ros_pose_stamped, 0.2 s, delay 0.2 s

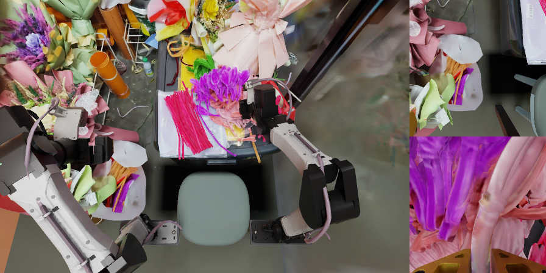R 458 -123 124, 70 17 -69, 22 -97 -1, 11. L 225 345 311, 43 -1 -90, -1 -100 0, 94. Camera 43 42 869, 35 -1 -94, 0 -100 1
right_pose: {position: {x: 0.4578, y: -0.1227, z: 0.1241}, orientation: {x: -0.914, y: -0.102, z: -0.390, w: 0.048}}
right_gripper: {position: 0.0113}
left_pose: {position: {x: 0.2250, y: 0.3454, z: 0.3113}, orientation: {x: 0.975, y: -0.004, z: 0.222, w: 0.003}}
left_gripper: {position: 0.0940}

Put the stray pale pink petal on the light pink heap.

right_pose: {position: {x: 0.4572, y: -0.1188, z: 0.1187}, orientation: {x: -0.912, y: -0.118, z: -0.389, w: 0.055}}
right_gripper: {position: 0.0000}
left_pose: {position: {x: 0.2250, y: 0.3453, z: 0.3114}, orientation: {x: 0.975, y: -0.004, z: 0.222, w: 0.003}}
